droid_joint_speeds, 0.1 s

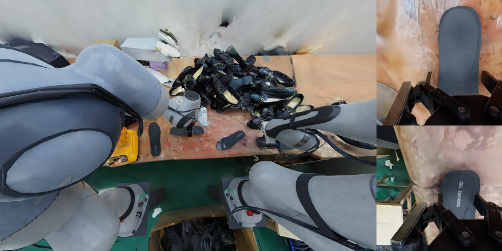R joints -55 5 13 -161 -7 166 63, 284 -544 12, 1 0 -100, 99 -14 1, 60. L joints -35 21 -5 -132 5 153 -132, 398 -32 13, 0 0 -100, -100 4 0, 87. Camera 66 6 701, 47 -4 -88, -5 -100 2

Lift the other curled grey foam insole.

[0.00, -0.50, 0.19, -0.11, 0.46, -0.36, -0.27, 0.52, 0.02, -0.14, -0.02, -0.02, -0.03, -0.13, 0.02, 0.00]
